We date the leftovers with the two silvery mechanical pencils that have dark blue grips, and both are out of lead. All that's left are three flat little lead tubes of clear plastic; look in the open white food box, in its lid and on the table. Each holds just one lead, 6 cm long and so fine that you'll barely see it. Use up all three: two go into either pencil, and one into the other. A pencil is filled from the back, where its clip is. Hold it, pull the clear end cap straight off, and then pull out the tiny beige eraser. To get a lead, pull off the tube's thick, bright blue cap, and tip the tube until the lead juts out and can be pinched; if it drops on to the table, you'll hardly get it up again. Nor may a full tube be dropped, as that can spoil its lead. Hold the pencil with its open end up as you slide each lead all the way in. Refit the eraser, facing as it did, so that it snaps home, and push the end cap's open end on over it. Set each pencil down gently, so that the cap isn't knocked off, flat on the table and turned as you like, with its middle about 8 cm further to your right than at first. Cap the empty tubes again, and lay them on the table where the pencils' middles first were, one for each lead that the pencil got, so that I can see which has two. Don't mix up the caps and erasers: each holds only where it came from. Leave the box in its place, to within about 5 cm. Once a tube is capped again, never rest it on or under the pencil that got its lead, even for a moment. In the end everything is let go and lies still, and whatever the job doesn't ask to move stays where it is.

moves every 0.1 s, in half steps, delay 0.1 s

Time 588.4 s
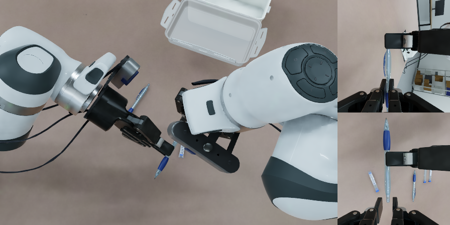C565 R516660317467591524419460542016e619535254 L507660301581541457533409476008e360572315

hold
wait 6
R498500501500500500493
R498500501500500500493
R498500501500500500494
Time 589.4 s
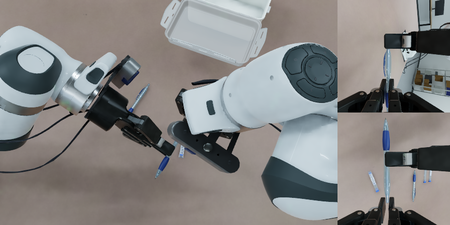C565 R516660317467591524419460542008e619535254 L508660301581541457533409476008e360572315

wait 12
R500500503
hold
R501500504
R501500507500502500496
R501498507
R501498507
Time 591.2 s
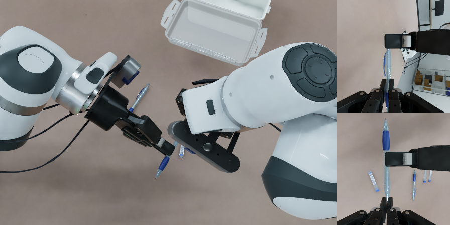C565 R516659317467591524419460542005e619535254 L508660301581541457533409476008e360572315

R501500507
R502500506
R502500506
R502500506
R502500506
R501500504
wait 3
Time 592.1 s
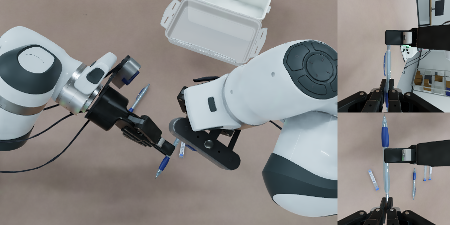C565 R517659318468591524419460543005e619535254 L508660301581540457533409476008e360572315

hold
L499498498
hold
hold
L497498500
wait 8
L497496500
L497496500
L497496500
hold
hold
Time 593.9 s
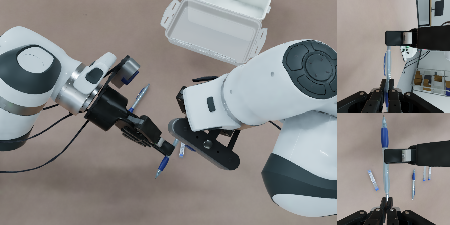C565 R517659318467591524419460543005e619535254 L507660301581540457533409476008e360572315

hold
hold
hold
hold
hold
hold
hold
hold
hold
hold
hold
hold
hold
R501502502
hold
L501500502
hold
hold
hold
hold
hold
hold
hold
hold
L501502502
hold
hold
hold
hold
hold
R500500500
R500498500
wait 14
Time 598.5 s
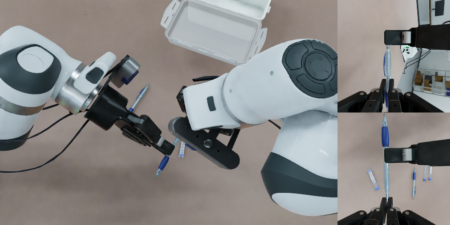C565 R517659318468591524419460543005e619535254 L508660301581541457533409476008e360572315

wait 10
R500498500
hold
R501498502501502502496
hold
hold
hold
hold
hold
hold
hold
hold
R503498503
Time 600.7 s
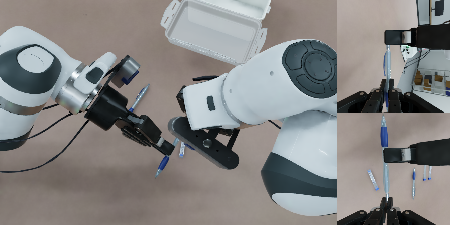C565 R517659318468591524420460544005e619535254 L508660301581541457533409476008e360572315

R503498503
hold
hold
hold
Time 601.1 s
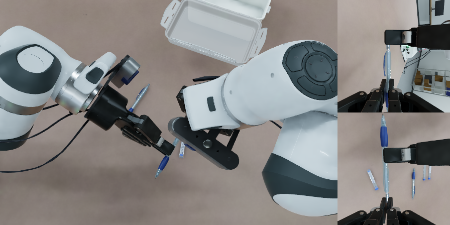C565 R517659318467591525420459544005e619535254 L508660301581541457533409476008e360572315

hold
hold
hold
hold
hold
hold
hold
hold
L498500501
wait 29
R502502499
hold
hold
hold
hold
hold
L502498499
hold
hold
hold
hold
hold
hold
hold
hold
hold
hold
hold
hold
hold
hold
hold
hold
hold
hold
hold
hold
hold
hold
hold
hold
hold
L502502499
hold
hold
hold
hold
hold
R497500500
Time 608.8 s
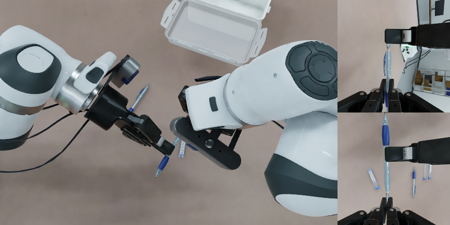C565 R517659318467591525420459543005e620535254 L508660301581541457533409476008e360572315

R496498501
R496498501
R496498501
R496498501
R496498501
R496498501
R496498501
R496498501
R496498501
R496498501
R496498501
R496498501
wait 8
R500500503
R502500506
R504500507
R505500509
R505500509
R505500509
R505500509
R505500509
R504500507
R504502505
hold
hold
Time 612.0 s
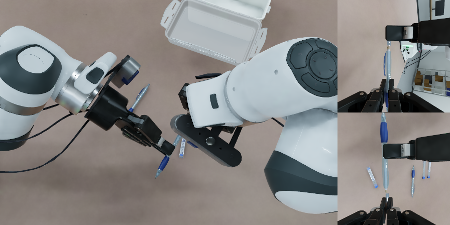C565 R518659320467591526420459543005e620535254 L508660301581541457533409476008e360572315

R500504497
R502504496
R502504496
R500504494
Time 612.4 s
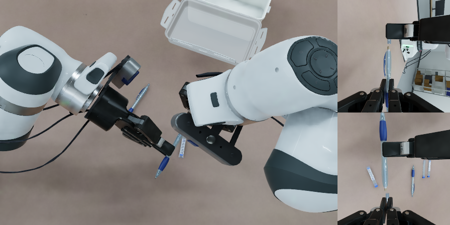C565 R518659320467591525420459543005e620535254 L508660301581541457533409476008e360572315

R500504494
R500504494
R500504494
R500504494
R502504496
R500502497
hold
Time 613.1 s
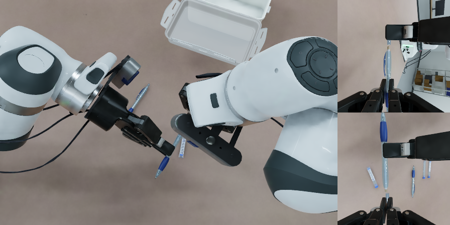C565 R518659320467591525420459543005e620535254 L508660301581541457533409476008e360572315

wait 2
R515498521500502500496
R529498544
R555498559502512496496
R574498566505522493496
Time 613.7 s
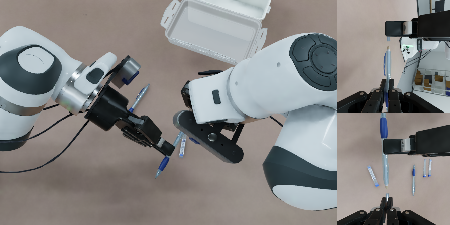C565 R519659322467591525420459545005e620535255 L508660301581541457533409476008e360572315

R571498553505524493496
R580498540506532492496
R590496529508540491496
R575490518508534494496
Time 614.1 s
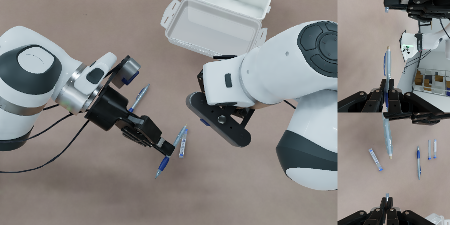C565 R529661330474592530425462554005e621535256 L508660301581541457533409476008e360572315

R584486516508536494496
R591482518509540492496
R576480512508534494496
R584480516509536492496
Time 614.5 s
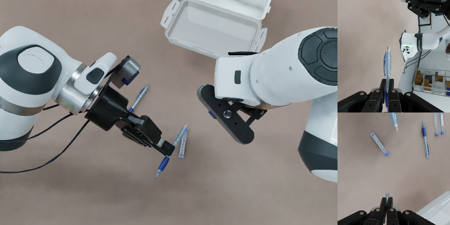C565 R539663333485592535435464567005e624535256 L508660301581541457533409476008e360572315

R591482518511540491496
R578484515512534493496
R583486521509532495496
R589490525506532495496
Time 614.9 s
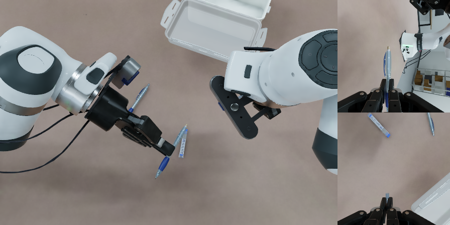C565 R549664336495592538446465577005e626534254 L508660301581541457533409476008e360572315

R598492530505534493496
R603496536502532496496
R602498540500528497496
R603500542497526500496
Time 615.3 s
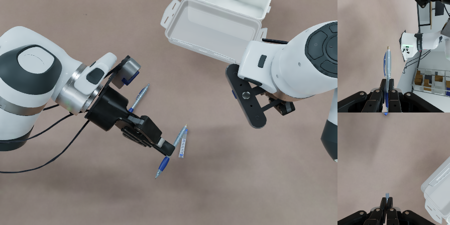C565 R561666340504593537458468585005e628534254 L508660301581541457533409476008e360572315

R583498530497520500496
R578502528493516501496
R577508529487514503496
R583514537485514504496
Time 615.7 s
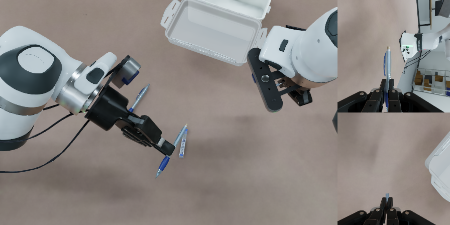C565 R573668345508594533467471590005e629534255 L508660301581541457533409476008e360572315

R571510535488510502496
R571518537487508503496
R568524540484506506496
R574530548481506505496
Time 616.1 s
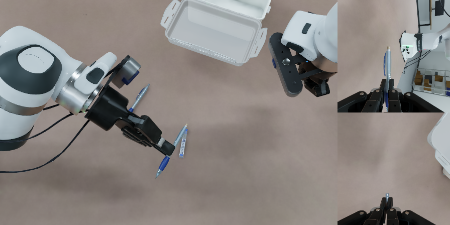C565 R583669349508596526472477593005e630534257 L508660301581541457533409476008e360572315

R561524548485506504496
R562524555487506503496
R563526559484506503496
R573530562480506504496
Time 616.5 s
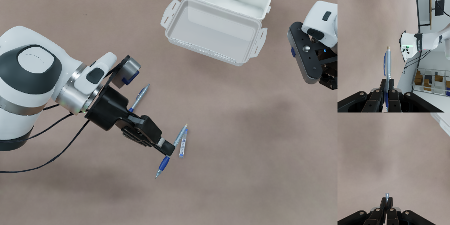C565 R594674353504599515477486596005e629535261 L508660301581541457533409476008e360572315

R562524555486504502496
R563532557486504502496
R559542552484504503496
R557546549483504501496
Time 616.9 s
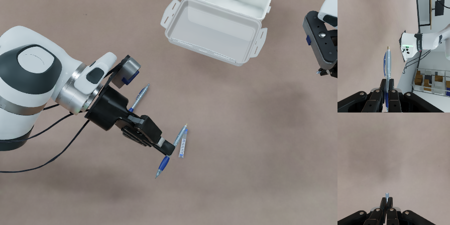C565 R603678359500600506479494598005e626537268 L508660301581541457533409476008e360572315

R544558544489504499496
R530562535493502498496
R512558524
R501552520
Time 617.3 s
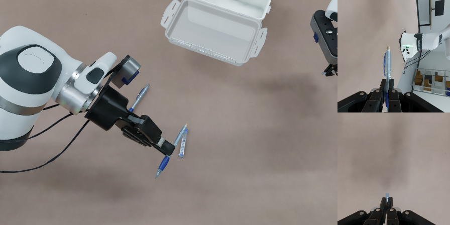C565 R609686363500600500481500598005e622540276 L508660301581541457533409476008e360572315

R500544518
R500536518
R503526519
R504520520
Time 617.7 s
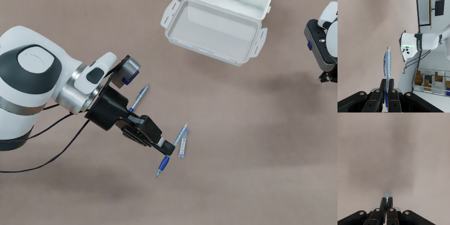C565 R609692363500600499481501598005e619543281 L508660301581541457533409476008e360572315

R502518521
R501514520
R501514520
R501514517
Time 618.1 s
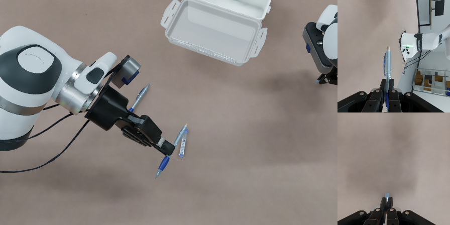C565 R609695363500600499481501598005e618545283 L508660301581541457533409476008e360572315

R501512517
R501512517
R501512517
R503510519
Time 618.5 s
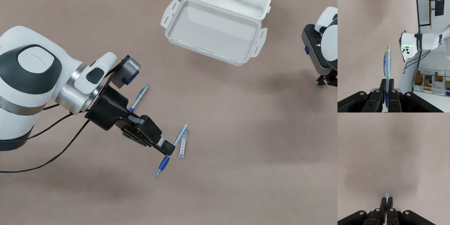C565 R609696363500600499481501598005e618545284 L508660301581541457533409476008e360572315

R503508519
R503506519
R501504517
R501504517
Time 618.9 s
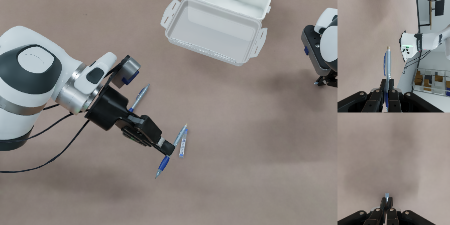C565 R609697363500600499481501598005e618546285 L508660301581541457533409476008e360572315

R502502514
R501502510
R500502506
hold
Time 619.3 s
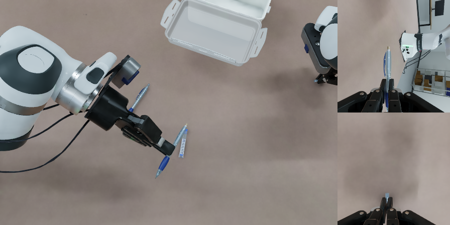C565 R610698365500600500481500598005e618546286 L508660301581541457533409476008e360572315

hold
hold
hold
hold
R502498499500500500514 L499500498498502501492
